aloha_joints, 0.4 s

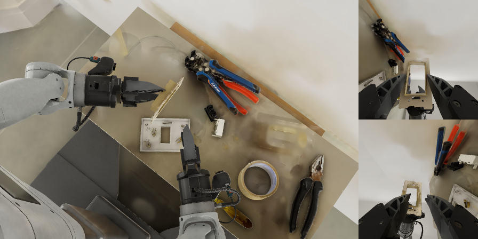R joints -99 -84 84 -48 60 22 60, 317 -48 125, 70 72 -4, 0 -6 -100, 38. L joints 99 -77 -79 -61 -66 32 -46, 346 53 147, 62 -78 -12, 5 -12 99, 46. Camera 133 -180 1105, 20 16 -97, 63 -78 0
[1.735, -1.340, -1.382, -1.067, -1.152, 0.565, -0.800, 0.58, -1.732, -1.462, 1.467, -0.841, 1.043, 0.382, 1.039, 0.48]

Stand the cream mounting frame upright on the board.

[1.671, -1.343, -1.339, -0.949, -1.135, 0.558, -0.938, 0.01, -1.674, -1.507, 1.452, -0.757, 1.040, 0.365, 1.061, 0.48]
